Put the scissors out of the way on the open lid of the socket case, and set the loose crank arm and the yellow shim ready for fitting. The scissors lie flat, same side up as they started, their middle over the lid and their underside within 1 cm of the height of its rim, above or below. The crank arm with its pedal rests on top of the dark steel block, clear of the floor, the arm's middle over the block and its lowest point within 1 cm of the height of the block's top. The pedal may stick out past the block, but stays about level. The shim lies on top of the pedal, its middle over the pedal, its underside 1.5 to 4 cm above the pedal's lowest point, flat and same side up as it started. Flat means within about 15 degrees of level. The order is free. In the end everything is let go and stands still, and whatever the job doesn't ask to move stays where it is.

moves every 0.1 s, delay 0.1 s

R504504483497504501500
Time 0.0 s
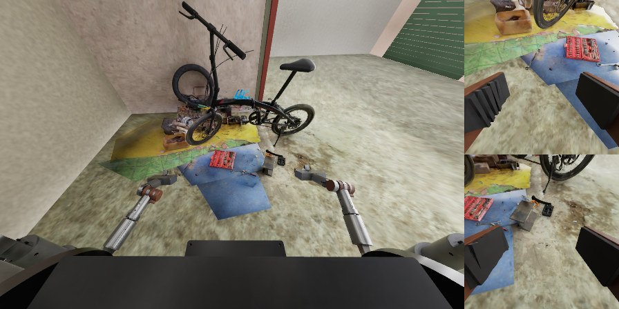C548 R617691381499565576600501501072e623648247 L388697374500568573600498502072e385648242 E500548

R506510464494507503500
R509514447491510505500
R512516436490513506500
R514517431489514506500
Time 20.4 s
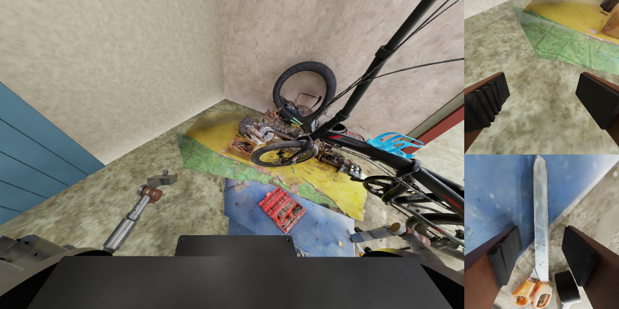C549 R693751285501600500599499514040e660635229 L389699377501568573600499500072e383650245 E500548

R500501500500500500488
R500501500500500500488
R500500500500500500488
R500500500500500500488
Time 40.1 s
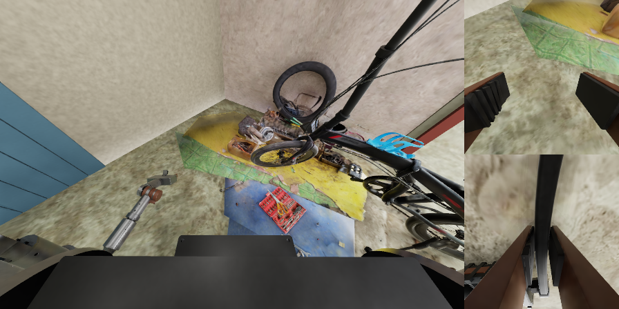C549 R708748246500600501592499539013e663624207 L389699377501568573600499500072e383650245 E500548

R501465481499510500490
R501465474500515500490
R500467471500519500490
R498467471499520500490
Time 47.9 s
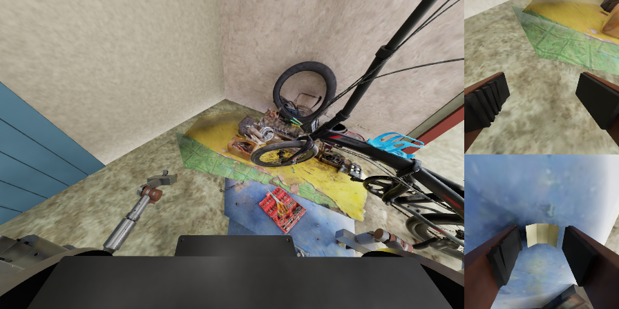C549 R669750278501600500585499447040e637643216 L389699377501568573600499500072e383650245 E500548

R500501500500500500490
R500500500500500500490
R500500500500500500490
R500500500500500500490
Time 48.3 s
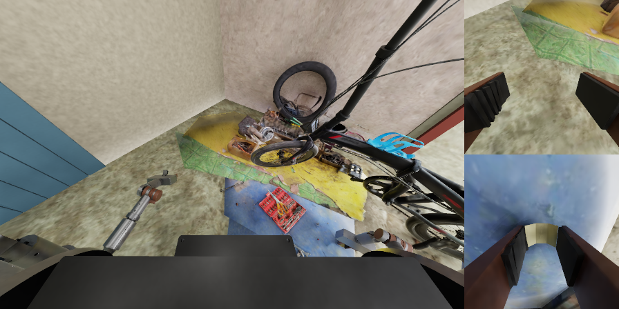C549 R669750278501600500585499447030e637643216 L389699377501568573600499500072e383650245 E500548

R500500500500500500495
R500501500500500500495
R500501500500500500495
R500500500500500500505
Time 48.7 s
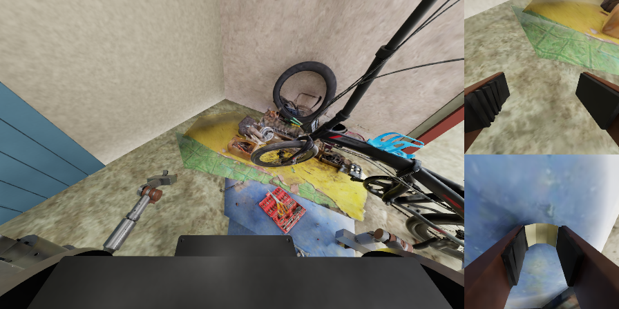C549 R669750278501600500585499447030e637642216 L389699377501568573600499500072e383650245 E500548

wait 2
R500491500
R500481500
R495471494
R490464488500502500500
R485463481
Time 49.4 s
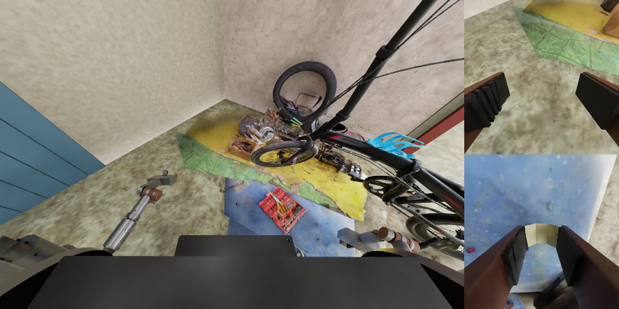C549 R667741278501600500584499446030e637640211 L389699377501568573600499500072e383650245 E500548

R482464478500503500500
R481465475500504500500
R482465474500503500500
R484467471500503500500
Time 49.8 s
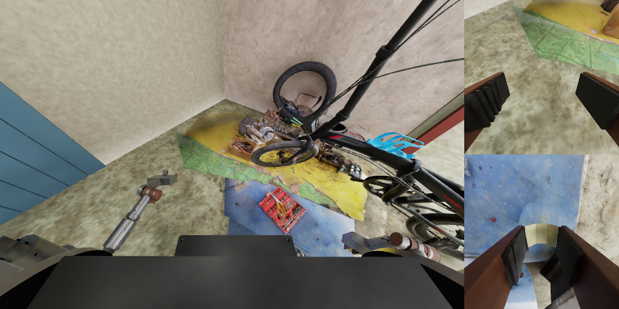C549 R659725269500600500582500443030e633635197 L389699377501568573600499500072e383650245 E500548

R485469468
R487474462500503500500
R488479458499504499500
R488484455499504499500
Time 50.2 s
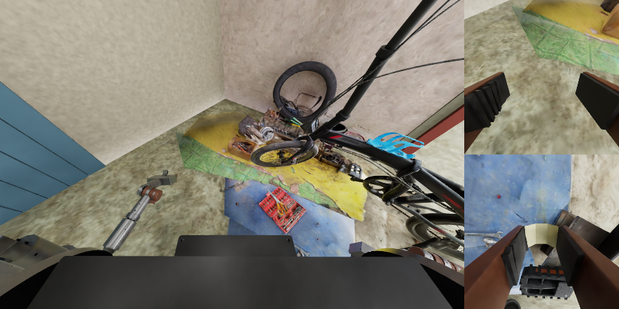C549 R653713255500600500580500439030e626626183 L389699377501568573600499500072e383650245 E500548

R488488454500503500500
R488491453499503500500e460474472
R488492454499503500500e457476477
R489495463500504500500
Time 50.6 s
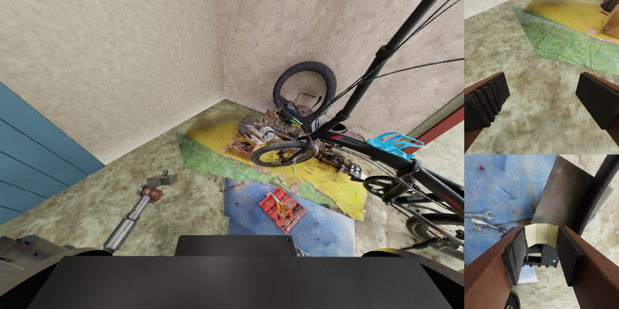C549 R648708237501600500577499436030e614615170 L389699377501568573600499500072e383650245 E500548

R492497468
R496498483
R499499494
hold
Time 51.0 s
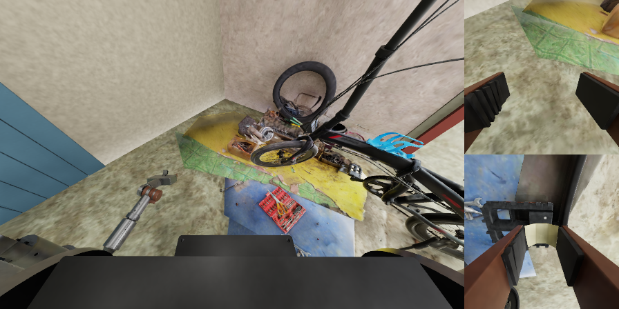C549 R645707226501600500575499434030e605608165 L389699377501568573600499500072e383650245 E500548

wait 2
R499509499
R498517498
R497518498
R498516499
